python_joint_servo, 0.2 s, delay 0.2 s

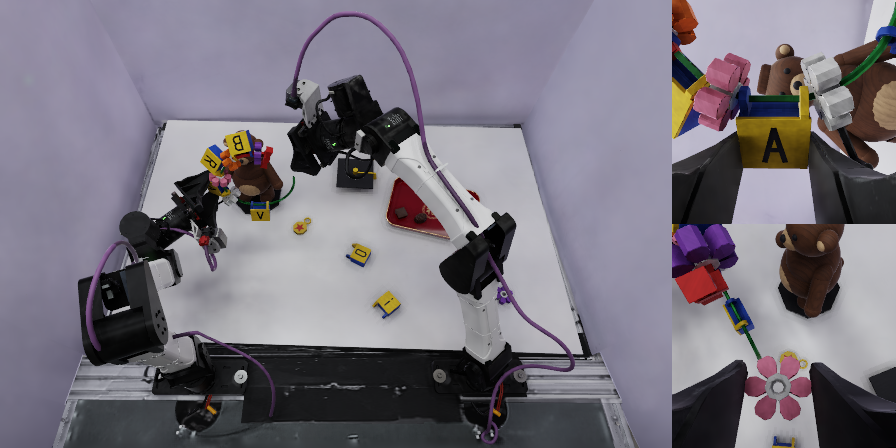R joints 38 119 132 -49 -24 -10, 383 81 296, 33 78 -54, 89 -44 -9, 44. L joints 19 85 26 70 67 67, 369 280 222, 67 -74 7, -11 -19 -97, 43. Camera -172 12 949, 52 0 -86, -1 -100 0
right.servo_j([0.667, 2.080, 2.300, -0.854, -0.421, -0.176])
right.gripper.move(0.044)
left.servo_j([0.330, 1.478, 0.447, 1.228, 1.162, 1.165])
left.gripper.move(0.043)

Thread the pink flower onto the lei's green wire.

right.servo_j([0.688, 2.026, 2.133, -0.701, -0.412, -0.138])
right.gripper.move(0.033)
left.gripper.move(0.000)
